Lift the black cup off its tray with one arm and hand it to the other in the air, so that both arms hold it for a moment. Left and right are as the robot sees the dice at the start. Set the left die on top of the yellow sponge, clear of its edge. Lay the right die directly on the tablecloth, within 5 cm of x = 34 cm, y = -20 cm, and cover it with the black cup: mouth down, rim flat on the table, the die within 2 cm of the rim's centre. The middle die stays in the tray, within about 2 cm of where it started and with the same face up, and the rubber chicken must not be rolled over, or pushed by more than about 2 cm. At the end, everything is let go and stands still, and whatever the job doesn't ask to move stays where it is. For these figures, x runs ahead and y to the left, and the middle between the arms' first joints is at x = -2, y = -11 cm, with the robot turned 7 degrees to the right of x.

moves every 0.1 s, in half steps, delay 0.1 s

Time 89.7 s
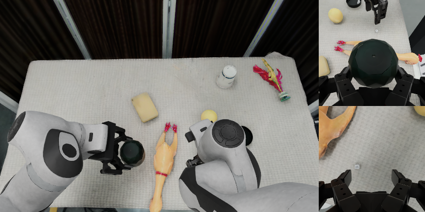C566 R540710293501600500590499544071e557563216 L479684292561579499499500400069e428560202

R575466550496470503500
R563474544495470504500
R564482546495464504500 L512504500
R564490549495458504500 L522508498
R549496543495464504500 L523510499
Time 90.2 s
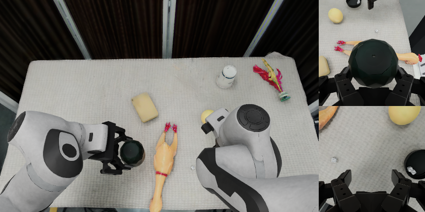C566 R555705301502600501579498561071e560563216 L479684292561579499499500400069e428560202

R554500548495462504500 L549520497501496498490
R559502551495460504500 L571532496499494497490
R554502548494464503500 L572538494
R561500552494470503500 L577548492499498502490
R564500553494474503500 L579556498498498504490
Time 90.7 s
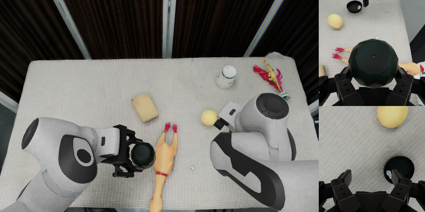C566 R565705308502600501564498577071e563565221 L490685290563578502502500400069e429560204

R567498557495474504500 L582562500500498504490
R568500555495480504500 L588566502500498504490
R564504553495486504500 L594566508
R559506551495490504500 L595566513500498504490
R542508539495492504500 L597568514
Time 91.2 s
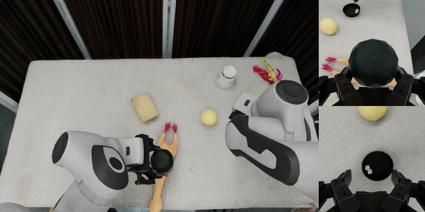C566 R578706316502600501557498582071e567568227 L505692286563577504506500400069e436560212

R528508529495494504500 L599570515500498504490
R516508520496494503500 L597570514500498504490
R507504515496494503500 L594580512
R505498512496494503500 L591588513502498505490
R506496510496494503500 L575584514
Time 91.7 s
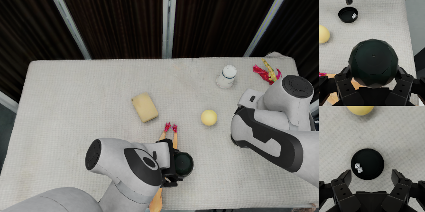C566 R581708319501600500557499582071e569570230 L521699285564577505509499400069e449562222

R506494510496494503500 L563596514502500505490
R504494509496494503500 L551600514
R504494509496494503500 L541594516
R505494507496494503500 L533592514
R505494507496494503500 L532584513
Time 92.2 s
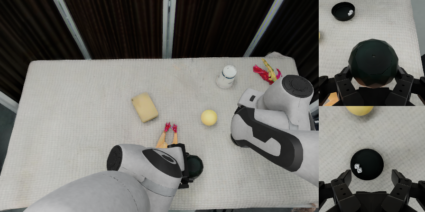C566 R581708319501600500557499582071e569570231 L528710285562578506510499401069e460566231

R505494507496494503500 L529576509
R505494507496494503500 L527566508
R505494507496494503500 L523560508e544536549
R505496507 L520556509e539534546
R503498506 L518554510
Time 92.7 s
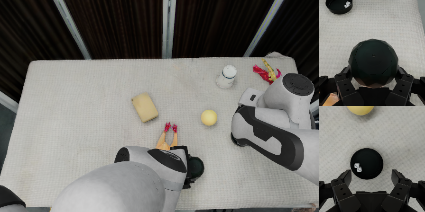C566 R582707320501600499555500583071e569570231 L530716285562578505510499400069e466569236

R498502504 L514554512
R495502502 L514548512
R493502501 L515546510
R493500501 L515546510
R493500501 L515542510
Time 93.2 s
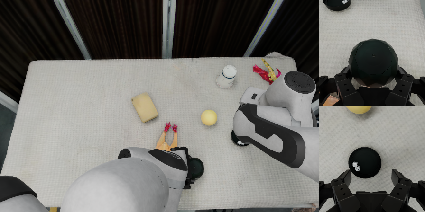C566 R582707320501600499555500583071e569570231 L530719285561579506510500400069e468571238

R493500501 L515540510
R495500502 L515536510
L515534510
L513534509
L513534509
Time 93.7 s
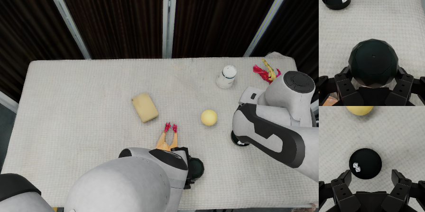C566 R582707320501600499555501584071e569570231 L530720285561579506510500400069e468572239

L513534509
L513534509
L513534509
L510534508
L504532505
L500524500
L498512499
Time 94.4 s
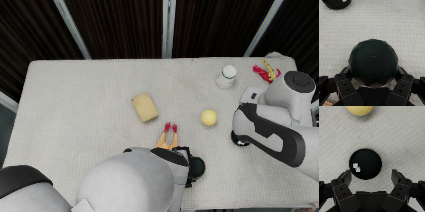C566 R582707320500600499555501584071e569570231 L532723287563578506509500400069e470574241

L494510494
L492510493
L492510493
L492510493
L492510493
L492510493
L492510493
L492510493
L492510493
R502512501 L497506496498500504516
R503524504 L502502501498500504516
R505546507 L502500501498500504516
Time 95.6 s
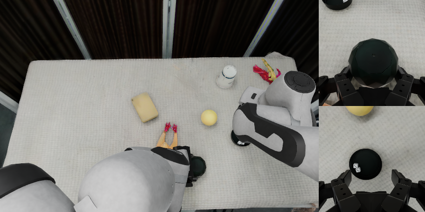C566 R581708320500600498555502583071e570571233 L532723287563578506509501400073e471574242

R508564511 L502498501498500504512
R508570514 L496486503
R508568511 L492474502
R507554508 L481452501
R506540506 L471430498
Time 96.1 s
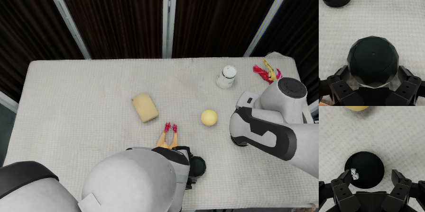C566 R581719320498600497555503583071e571575238 L532724288562579506509500400085e470574242

R504522502 L462404495
R504510497505500496500 L451382489
R504502500505500496500 L457394483
R504500497505500496500 L452390476
R502500496 L449390472
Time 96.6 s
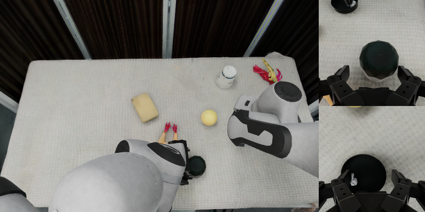C566 R581722320498600497555503583071e572577241 L527713290561579506509501400085e463569236

R503502495 L446388470
R503502495 L442382473
R503502495 L440378472
R503502495 L440384472
R503502495 L449404472
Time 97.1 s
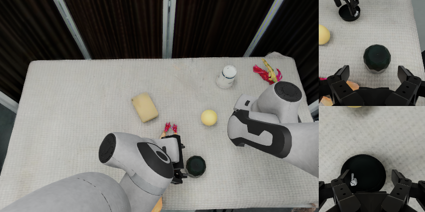C566 R581722321498600498555503583071e572577241 L521698290561579505508500400085e451562224

R502502492 L453418470
R502500492 L458432468
R503498495 L463440468
R502496496 L468446471
R504496497 L470450472
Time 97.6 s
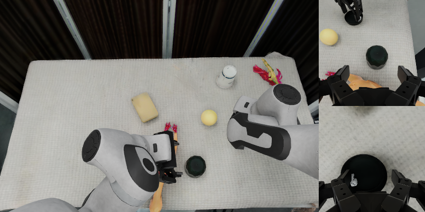C566 R581723320499600499555502584071e572577241 L516688289561579506509501400085e441560214

R504496497 L471456473
R504496497 L473458474
R504496497 L473460474
R504496497 L474462472
R502496496 L474464472
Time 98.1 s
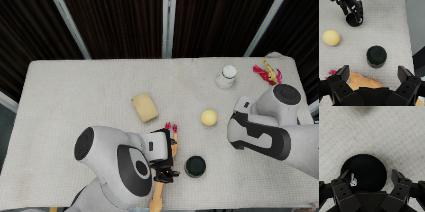C566 R581723320499600499555501584071e572577241 L514684289561579506509501400085e438560209

R499496497 L477470471
R499496497 L480474473
R499496497 L482478474
R499496497 L482480474
R499496497 L484480475
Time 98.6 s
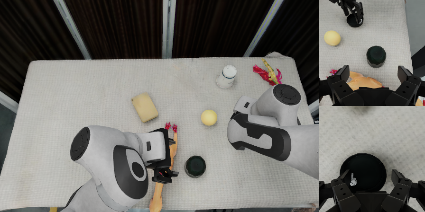C566 R582723320500600499556501583071e572577241 L513683289561579506509501400085e436560207

R499496497 L484480475
R499496497 L484480475
R499496497 L484480475
R499496497 L484480475
R498496499 L486476479
R498496499 L493474487
R498496499 L500472496
R498496499 L504476500
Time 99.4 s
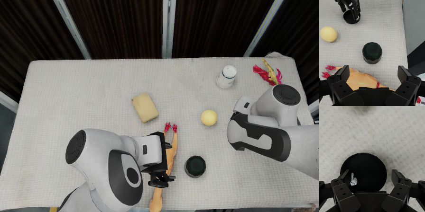C566 R581723320500600499555501583071e572577241 L510683285560580504509499400085e434560205

R498496499 L505480503
R500496500 L506482506
R499496502 L506482506
L508480507
L508480507
L508480507
L508480507
L508480507
L506482506
L507486504
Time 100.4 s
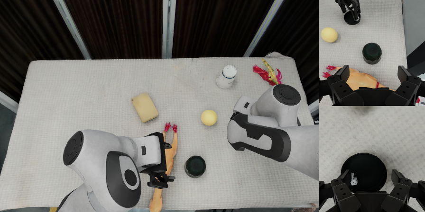C566 R581722320500600499555501583071e572577241 L510682285561579505509499400085e432560203

L506492501
L504496500
L504500500
hold
hold
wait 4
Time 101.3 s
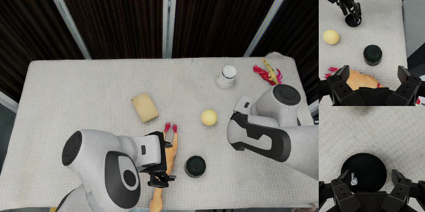C566 R581722320500600499555501583071e572577241 L511680285561579506509500400085e432560202

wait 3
R498506499
R498512499
R498514499
R498518499
R498518499
R499518502
R502514508500500500493
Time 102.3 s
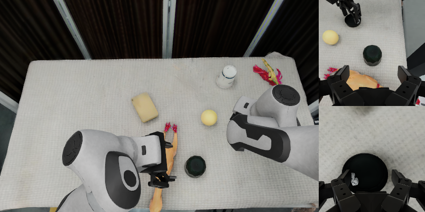C566 R581722319500600499556501583071e572577241 L511680285562579505509500400085e432560202

R503512515500500500493
R504512518500500500488
R505510521500500500493
R504510523500500500487
R504510523500500500493
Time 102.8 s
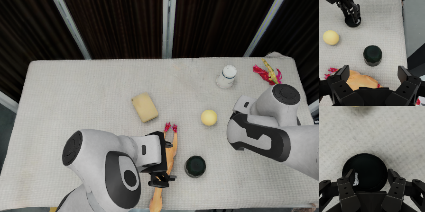C566 R581722320500600499556500583058e572576241 L511680286562579506509500400085e432560202

R504512523500500500486
R504512523497500501493
R501512523497498501486
R501514523497498501493
R500516521500498500494
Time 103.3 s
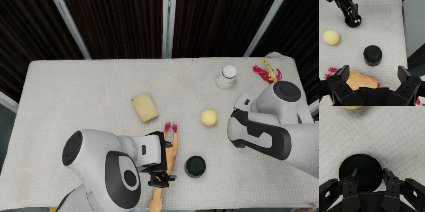C566 R581721322500600499556500583037e572576240 L511680286562579506509500400085e432560202

R499516518
R499516513
R499514511
R500506509
R499500506
R499486506
R499472506
R495462497499508502489
R488456489499516502489
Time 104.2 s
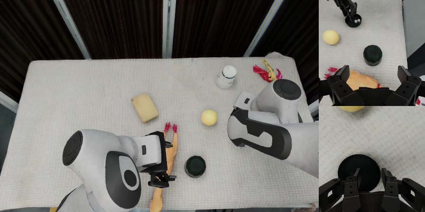C566 R581718322501600499556500583036e571576239 L511680286561579506509500400085e432560203

R485468482499518502490
R482484479501518503500
R481500476501516503500
R486506481501512503500
R489512487501508503500
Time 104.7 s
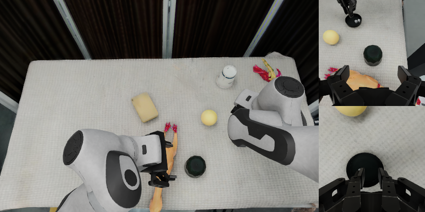C566 R580714320501600498563501577026e570573236 L511680286561579506509500400085e432560203

R493516496
R496512500
R496510503
R497510505
R497510505
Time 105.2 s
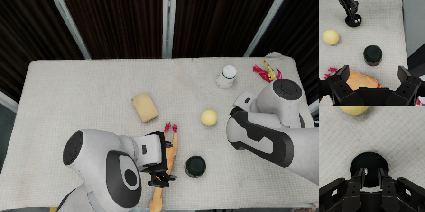C566 R579715318501600497565501576026e570573236 L511680286561579506510500400085e432560203

R497510505
R497510505
R497510505
R498508504
R496508503
R498508504
R498506504
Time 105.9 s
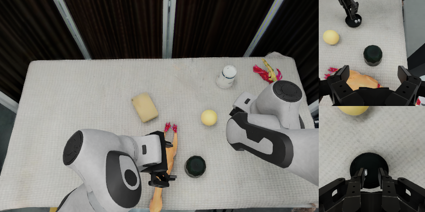C566 R579716318501600499565500576026e570573236 L511680286561579506510500400085e432560203

R498506504
R498506504
R498506504
R498506504
R498506504
R500504504
R500502504
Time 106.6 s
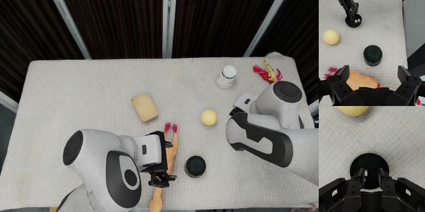C566 R579716318500600499566501575026e570573236 L511680286561579506510500400085e432560203

R500500504
R500498504
R500498504
R500498504
R502498505
R503498504
R503498504
R503498504
R505498507500488500534
R508498511500478500534
R510500515500464500532
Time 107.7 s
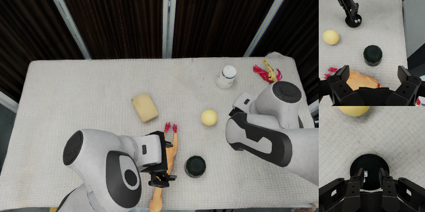C566 R579716319500600499563501578040e570573236 L511680286561579506510500400085e432560203

R514500517500454500520
R515510515499458502509
R516516513497466501500
R513516509497478501500
R511518506498486499500
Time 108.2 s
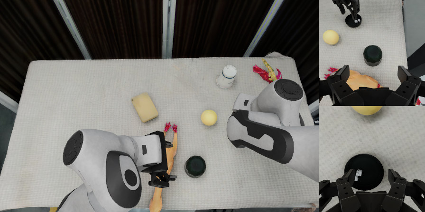C566 R580717321499600500544501590060e571574238 L511680286561579506509500400085e432560203

R509520505498492499500
R507520504
R509516505
R509514505
R509512505
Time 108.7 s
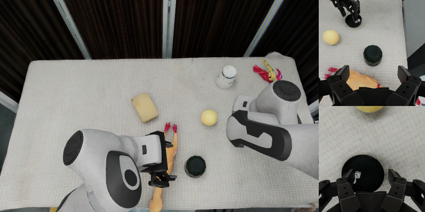C566 R580720321499600499542501591060e571576240 L511680286561579506510500400085e432560203

R509508505
R510506503
R510504503
R510502503
R510502503
R510502503
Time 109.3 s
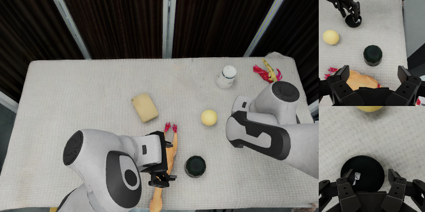C566 R580721321499600499541501591060e572576240 L511680286561579506510500400085e432560203

R509502505
R505502503
hold
hold
hold
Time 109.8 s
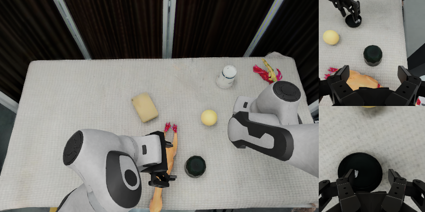C566 R581721322500600499540501592060e573577241 L511680286561579506509500400085e432560203

hold
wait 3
R499506502
R498512504
R496516503
R498518504
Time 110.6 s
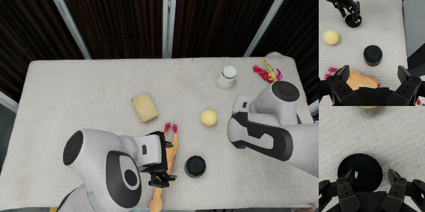C566 R581722322500600499540501591060e573577241 L511680286561579506509500400085e432560203

R498514504
R499512502
R499512506500500500494
R499514511500500500494
R498512512500500500489
R499512511500500500494
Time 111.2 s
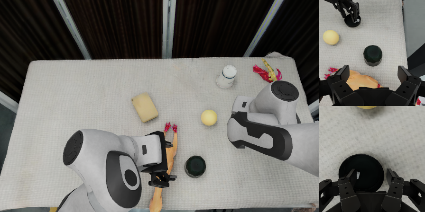C566 R581722323500600499540501592053e573577241 L511680286561579506509500400085e432560203

R497512510500500500489
R496514507497500501494
R496514507497500501489
R494516503497500501494
R495516502497500501495
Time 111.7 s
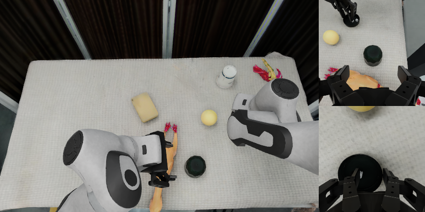C566 R581721325500600501540499592037e573578242 L511680286561579506509500400085e432560203

R495518497
R494516494
R492516493
R491512491
R491510488
R492504486
R490496485
R490484485
R490472485
R490462481497508501490
R492454477497514501490
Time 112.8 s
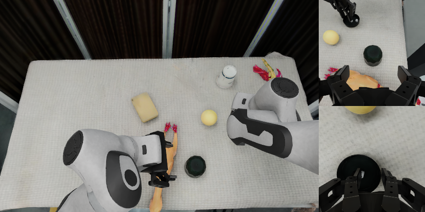C566 R580720325500600500541500591035e573577241 L511680286561579506509500400085e432560203

R491456470497526501491
R491462463497530501500
R489470458497530501500
R487480454497528501500
R485486453496528503500
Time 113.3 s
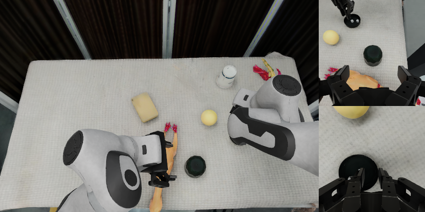C566 R580717324501600500555499584026e572575239 L511680286561579506509500400085e432560203

R485488460497522501500
R486492467499514502500
R488494473499510502500
R490492476499506502500
R491490479
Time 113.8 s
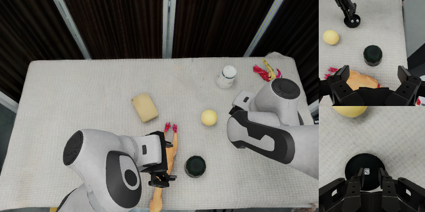C566 R579718321501600499562501579026e572575238 L511680286561579506509500400085e432560203

R490488481
R490488481
R490488481
R490488481
R490488481
R492488482
R494488485
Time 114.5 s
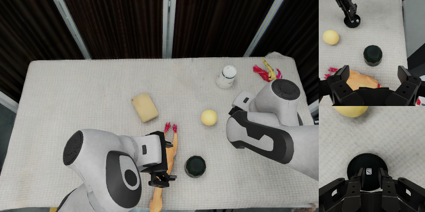C566 R578717320500600498563502577026e571574238 L511680286561579506509500400085e432560203

R498490492
R502494496
hold
R504504502
R503506504
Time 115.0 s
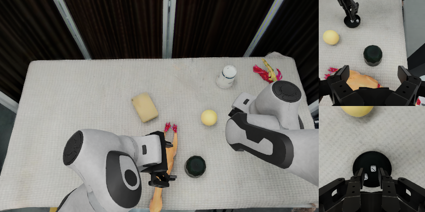C566 R578715318500600499564501577026e570573235 L511680286561579506509500400085e432560203

R502506505
R502506505
R502506505
R502506505
R502506505
R502506505
R501512507
R502518508
R503526511
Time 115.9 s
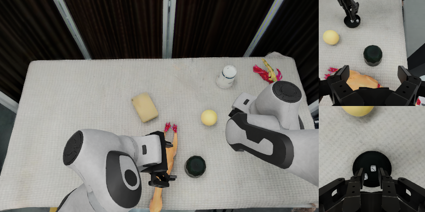C566 R578716318500600499563501578026e570573236 L511680286561579506509500400085e432560203

R502534513
R502532513
R502532513
R502532513
R504528514
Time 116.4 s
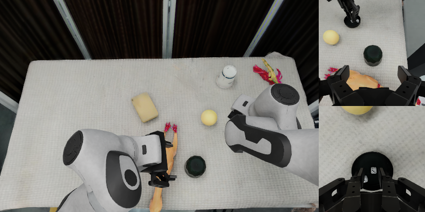C566 R578719318500600499563501578026e570574238 L511680286561579506509500400085e432560203

R504526514
R503526511
R502522513
R502518513
R502514513
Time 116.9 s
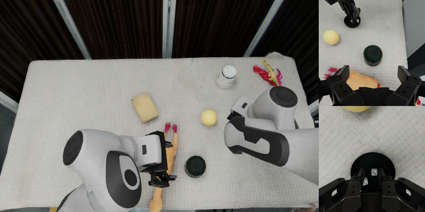C566 R578722318499600499563501577026e571575239 L511680286561579506509500400085e432560203

R504512514
R504512514
R504512514
R504510514
R504508514
R503508511
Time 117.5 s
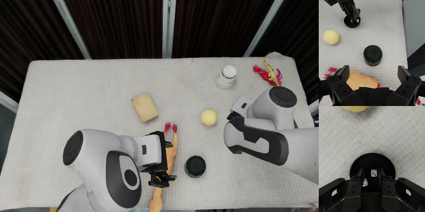C566 R578722318499600499563501577026e571576240 L511680286561579506509500400085e432560203

R502506508
R502506508
R503504506
R502504508
R503504506
R503504506
R503504506
R503504506
R503504506
R503504506
R503504504
